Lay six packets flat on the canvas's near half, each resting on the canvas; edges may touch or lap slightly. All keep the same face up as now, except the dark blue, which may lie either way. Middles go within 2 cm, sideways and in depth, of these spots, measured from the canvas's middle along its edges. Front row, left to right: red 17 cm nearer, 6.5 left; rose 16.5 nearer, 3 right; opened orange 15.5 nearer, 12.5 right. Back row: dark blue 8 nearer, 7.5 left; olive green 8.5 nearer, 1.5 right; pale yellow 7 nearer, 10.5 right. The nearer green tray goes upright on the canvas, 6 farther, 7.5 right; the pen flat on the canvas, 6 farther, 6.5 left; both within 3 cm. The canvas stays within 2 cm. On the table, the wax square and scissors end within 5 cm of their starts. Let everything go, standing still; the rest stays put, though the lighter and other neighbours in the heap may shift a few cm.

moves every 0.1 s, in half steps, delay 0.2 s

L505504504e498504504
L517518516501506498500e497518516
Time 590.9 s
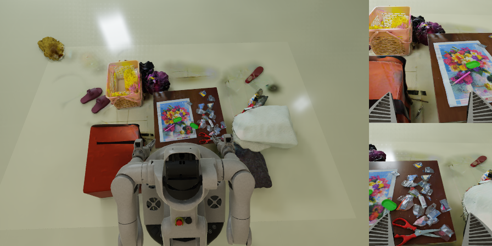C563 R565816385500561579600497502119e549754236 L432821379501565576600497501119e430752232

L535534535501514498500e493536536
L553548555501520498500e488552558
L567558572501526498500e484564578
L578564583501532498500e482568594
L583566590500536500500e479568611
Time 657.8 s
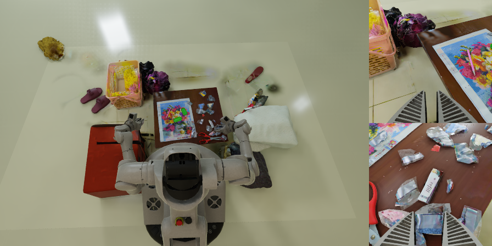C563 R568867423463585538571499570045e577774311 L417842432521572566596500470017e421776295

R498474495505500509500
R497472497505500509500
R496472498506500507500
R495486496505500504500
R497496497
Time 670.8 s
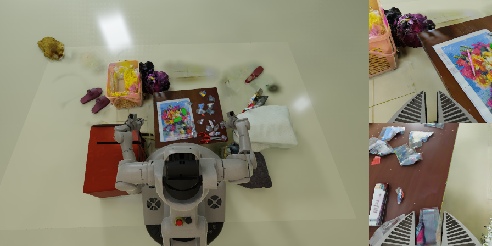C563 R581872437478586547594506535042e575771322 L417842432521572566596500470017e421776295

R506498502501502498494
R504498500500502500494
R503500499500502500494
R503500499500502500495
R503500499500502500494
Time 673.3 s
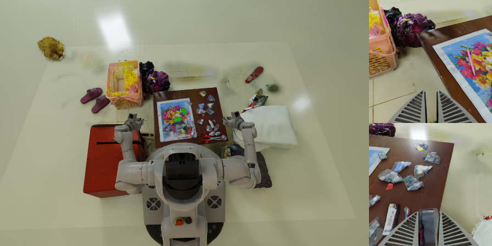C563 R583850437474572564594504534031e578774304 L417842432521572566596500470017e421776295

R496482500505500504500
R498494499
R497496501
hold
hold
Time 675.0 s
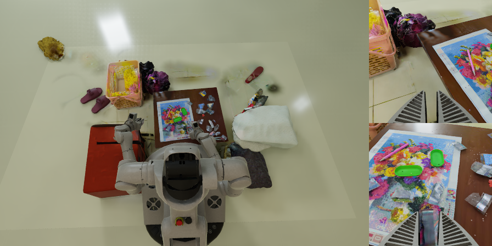C563 R504859416476577560593501537031e547778288 L417842432521572566596500470017e421776295

R475486493e485496494
R498496499
hold
hold
hold
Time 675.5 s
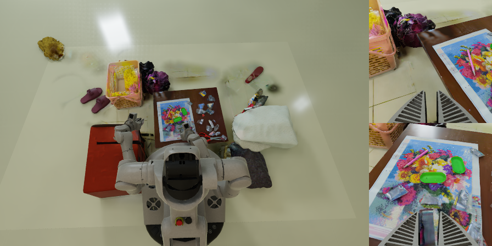C563 R496855413476576560593501537029e541777286 L417842432521572566596500470017e421776295

R503500499501500498494
R500500500501500498495
R500500500500500500495
hold
hold
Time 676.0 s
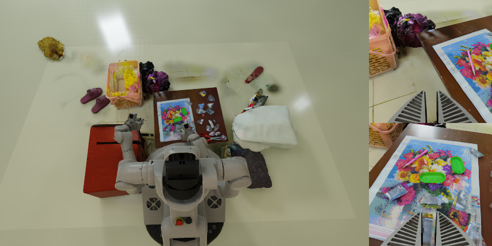C563 R496855413476577560593500537022e541777285 L417842432521572566596500470017e421776295

hold
hold
R500508500497510501523
R498516499495518502523
R496522498495522502513
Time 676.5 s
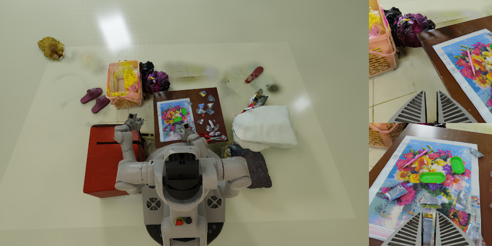C563 R496855413477577560593500536025e540777285 L417842432521572566596500470017e421776295

R497522501495524502500
R497526501493514501500
R497528503491504501500
R502524510492500499500
R498522510492500499500
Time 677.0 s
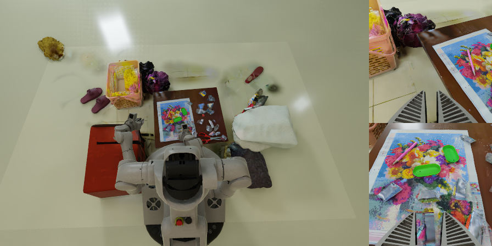C563 R496861412485580558598503522042e530774286 L417842432521572566596500470017e421776295

R495522511492500499500e504504541
R495518511494500499500e508504536
R503514514494500498500
R497514512494500498500
R497508512
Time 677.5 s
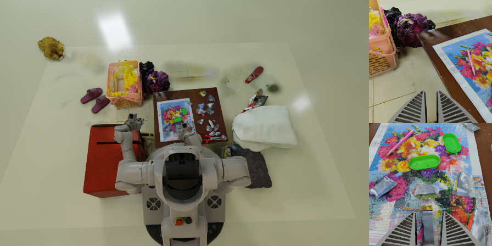C563 R495867414486584552598503522042e530774294 L417842432521572566596500470017e421776295

R499506508497500501500
R501508507e514504519
R501508503e516506513
R506506502
R501502498
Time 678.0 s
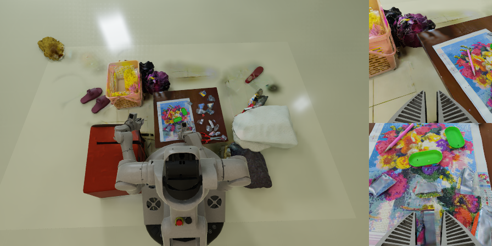C563 R495870414486586550598503522042e530774297 L417842432521572566596500470017e421776295

R498502495
R499502491
R499502491
R499502493498500499495
R498502495498500499495e509504504
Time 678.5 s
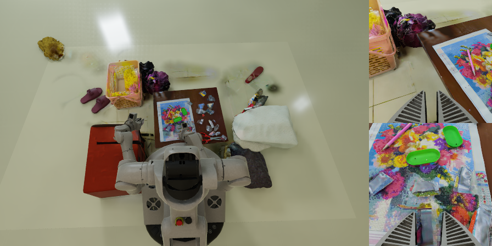C563 R496870414486585550598503522042e531775297 L417842432521572566596500470017e421776295

R497502497498500499494e509504504
R498502499500500500494
R496502498500500500494
R494502498500498500494
R494502498500498500494
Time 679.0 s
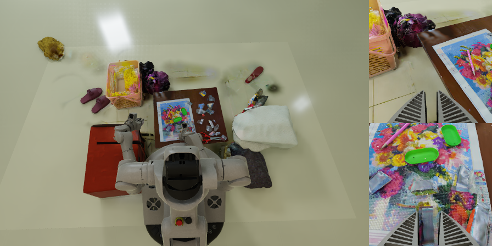C563 R496871414487586550598503521031e532775297 L417842432521572566596500470017e421776295

R496502498500500500495
R496502498499500502495
R496490498502500501507
R494480498
R495478496504500502500
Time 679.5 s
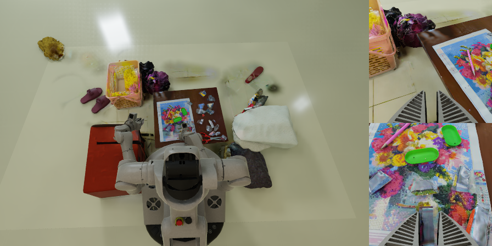C563 R496870414487585551598502521030e533775296 L417842432521572566596500470017e421776295

R498480495506500502500
R500490496
hold
hold
hold
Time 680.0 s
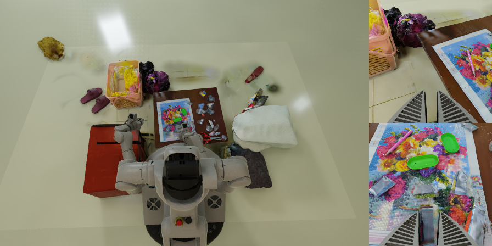C563 R496866413486584553598503521030e533775294 L417842432521572566596500470017e421776295

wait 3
R504506500496498498500
R510514498495498496500
R508510501
R506510502496500498500
R505514504
R503512503
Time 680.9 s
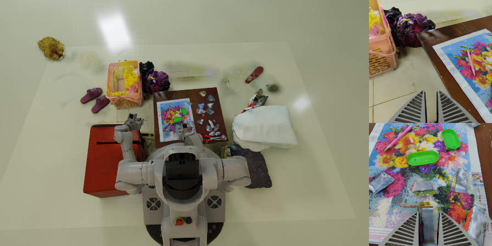C563 R497868412487585551597502522030e533775295 L417842432521572566596500470017e421776295

R502506505
R501500507500502500514
R501498507500502500513
R503498508500502500508e507502509
R506498507e509502508
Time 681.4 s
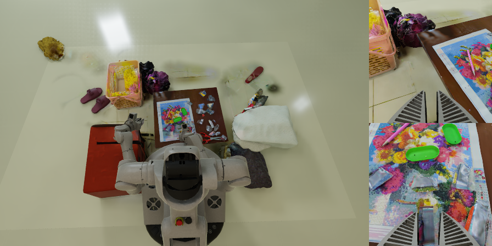C563 R497870412487586550597502522038e533775296 L417842432521572566596500470017e421776295

R508498508
R502498505
R500486504
R501474503504500500500
R502470494506500501531
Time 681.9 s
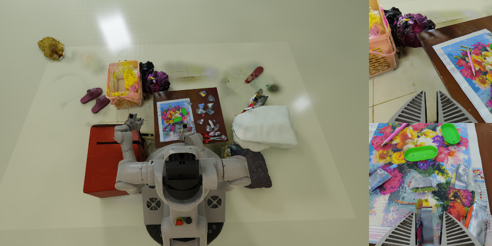C563 R497870412488586550598502521041e534776296 L417842432521572566596500470017e421776295

R504476484508500501531
R507478483508500501517
R508488491
R508498497
R506502502
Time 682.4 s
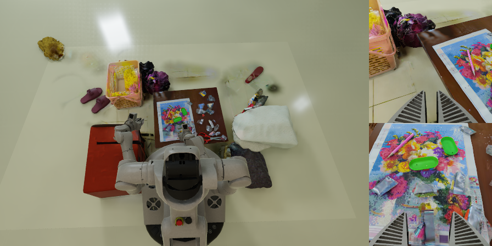C563 R497863411486582555598502522071e536776290 L417842432521572566596500470017e421776295

R504500502
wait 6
R520498509500506500500e497500501
R571494526501524503500e494498498
R643490541503550503500e492498494
R700490531505568504500e490496487
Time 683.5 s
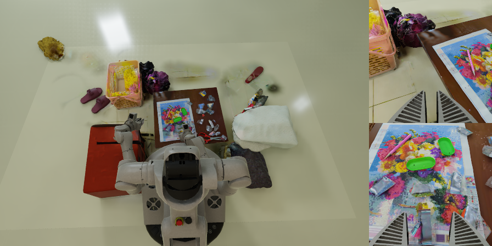C563 R504863413490582557599501515071e536776289 L417842432521572566596500470017e421776295

R744498499503580503500e490496483
R762508457499582502500e491496481
R744512423496576500500e492496483
R694512413494562499500e494496484
R618510433496540500500e496498490
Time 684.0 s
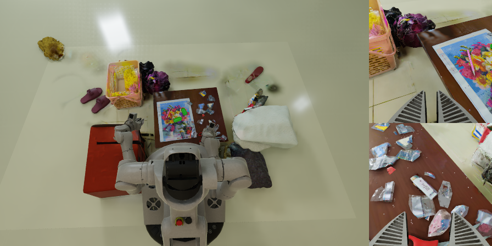C563 R565863410528581551587501451071e535775287 L417842432521572566596500470017e421776295

R543506470499516502500e498498495
R507502494
hold
hold
hold
